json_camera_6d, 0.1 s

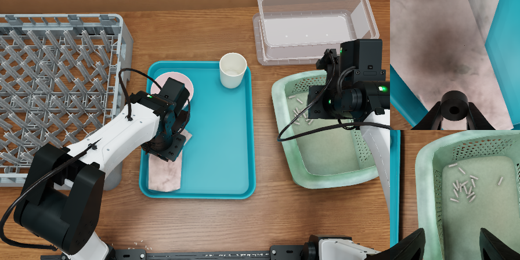R 279 -60 741, 1 -6 100, 100 0 -1, 45. L -78 55 853, 2 37 93, 89 41 -18, 21. Camera 868, -1 -36 -93
{"right": {"position": [0.279, -0.060, 0.741], "rotation": [0.004, -0.998, -0.064, 1.000, 0.005, -0.013], "gripper": 0.045}, "left": {"position": [-0.078, 0.055, 0.853], "rotation": [0.449, -0.832, 0.326, 0.894, 0.411, -0.181], "gripper": 0.021}}

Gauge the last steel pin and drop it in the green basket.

{"right": {"position": [0.279, -0.060, 0.741], "rotation": [0.004, -0.998, -0.063, 1.000, 0.005, -0.013], "gripper": 0.046}, "left": {"position": [-0.078, 0.056, 0.857], "rotation": [0.450, -0.831, 0.327, 0.893, 0.412, -0.182], "gripper": 0.000}}
